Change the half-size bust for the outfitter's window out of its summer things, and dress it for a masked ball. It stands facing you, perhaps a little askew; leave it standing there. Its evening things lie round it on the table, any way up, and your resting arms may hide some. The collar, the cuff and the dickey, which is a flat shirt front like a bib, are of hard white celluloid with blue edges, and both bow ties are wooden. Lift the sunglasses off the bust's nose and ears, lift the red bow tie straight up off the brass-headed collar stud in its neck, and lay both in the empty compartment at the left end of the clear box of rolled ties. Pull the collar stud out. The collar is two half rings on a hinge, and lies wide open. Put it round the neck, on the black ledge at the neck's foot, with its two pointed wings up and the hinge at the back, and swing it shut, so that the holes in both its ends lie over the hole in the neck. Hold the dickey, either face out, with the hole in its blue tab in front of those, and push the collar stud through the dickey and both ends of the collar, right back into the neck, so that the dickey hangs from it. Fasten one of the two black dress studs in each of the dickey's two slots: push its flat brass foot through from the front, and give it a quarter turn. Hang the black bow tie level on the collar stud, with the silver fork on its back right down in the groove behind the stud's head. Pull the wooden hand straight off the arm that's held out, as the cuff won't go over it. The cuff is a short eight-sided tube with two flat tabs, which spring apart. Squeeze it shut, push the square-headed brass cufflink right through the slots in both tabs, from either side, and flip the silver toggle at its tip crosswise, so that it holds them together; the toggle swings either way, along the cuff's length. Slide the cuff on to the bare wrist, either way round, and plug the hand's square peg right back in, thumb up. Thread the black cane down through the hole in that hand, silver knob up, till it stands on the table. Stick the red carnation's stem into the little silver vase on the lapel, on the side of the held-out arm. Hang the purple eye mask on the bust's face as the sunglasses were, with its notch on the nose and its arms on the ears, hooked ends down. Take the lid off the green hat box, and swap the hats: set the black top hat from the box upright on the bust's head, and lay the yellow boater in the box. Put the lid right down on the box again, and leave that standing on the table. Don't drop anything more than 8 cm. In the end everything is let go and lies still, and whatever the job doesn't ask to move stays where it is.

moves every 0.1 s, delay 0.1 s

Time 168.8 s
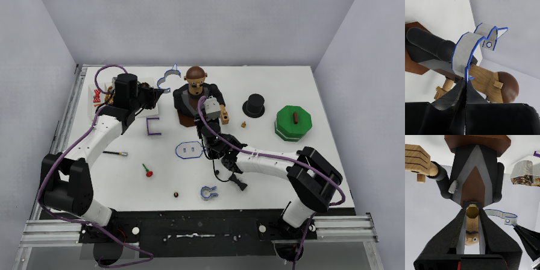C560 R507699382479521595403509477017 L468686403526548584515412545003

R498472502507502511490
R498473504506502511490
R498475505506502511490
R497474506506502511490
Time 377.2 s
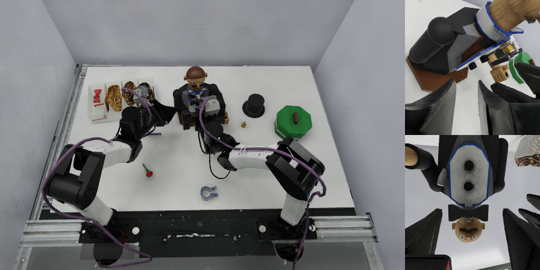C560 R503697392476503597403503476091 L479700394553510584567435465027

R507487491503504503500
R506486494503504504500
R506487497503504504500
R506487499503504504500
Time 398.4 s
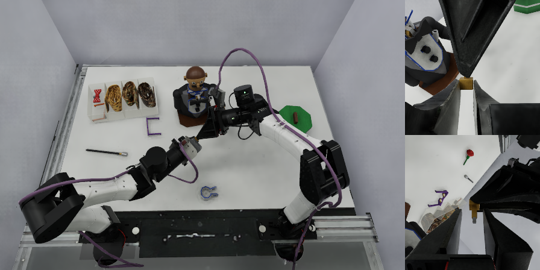C560 R503694361408539504468430436032 L501696359569505572567532434016

R514489495
R513487495
R511485495502498502500
R512484496502498502500
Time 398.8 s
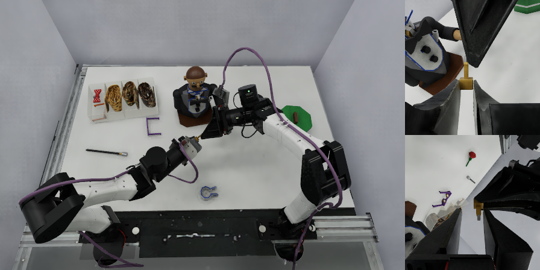C560 R507695361408540504467429438032 L501696359569505572567532434016

R512484497503499502500
R512483497503498502500
R508483497504498503500
R506484497503498503500
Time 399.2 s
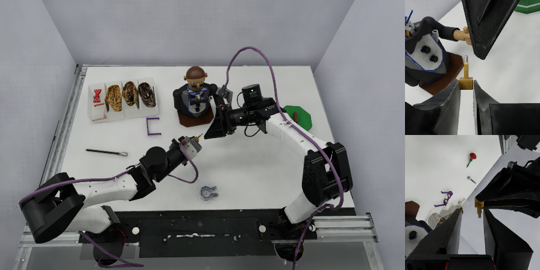C560 R509694361409540504466429438032 L501696359569505572567532434016

R503484498504498503500
R503484498503498503500
R503484498504498502500
R503484498503498502500
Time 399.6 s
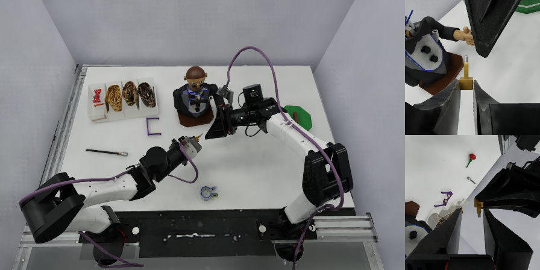C560 R510694361408540503467429438032 L501696359569505572567532434016

R502485499504499502500
R501489500503499502500
R500496499
hold
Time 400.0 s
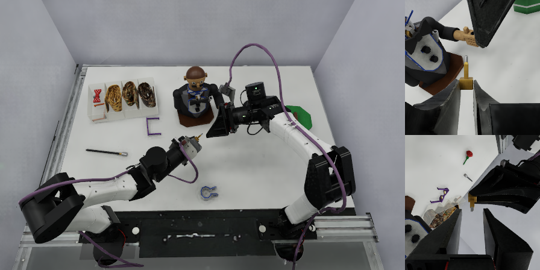C560 R511690360408538503469430435032 L501696359569504572567532434016

R500502501
R500502501
R500502501
R500502501
R500502501
R500502501
R500502501
R500502501
R500502501
R499505498500499498500 L495504501498499502490
R498507495500497496500 L491506502496498503490
R498510492501495493500 L482510505493496505490
R498513489502493491500 L476514508490494506490
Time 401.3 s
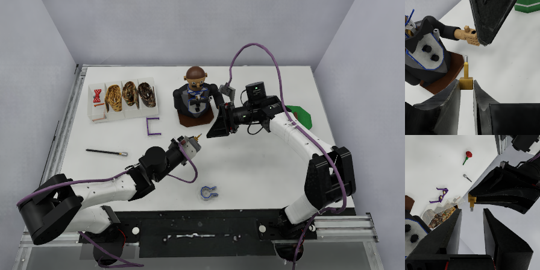C560 R511690360408538503469431434032 L500696359569505573568532434016

R499517485503492488500 L467517513487492508490
R500521482504491485500 L462518515484490509490
R501521483504491484500 L461516515484490509490
R501524482505490482500 L462510516484490508490
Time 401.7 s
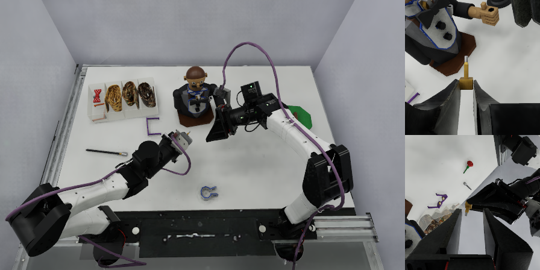C560 R510691357411545496470435430032 L489699363560517578572530437016

R502526480506489481500 L463505517485491507490
R502526480506489481500 L467504516487492506490
R503526480507488480500 L466504515487491506490
R504525483508488480500 L465504515486491506490
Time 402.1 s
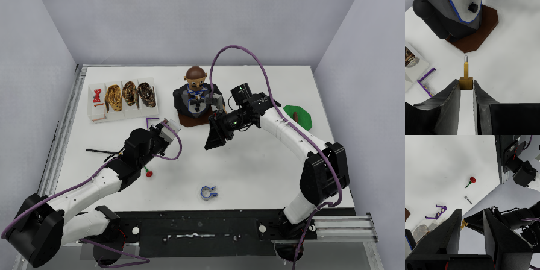C560 R509696351418557490471444423032 L476701368549531581577528443016

R504523485508490481500 L469501514488493505490
R505522486507490481510 L467499517488492505490
R506521487507490481510 L466503517487492505490
R506520489507491482507 L466505517487492506490
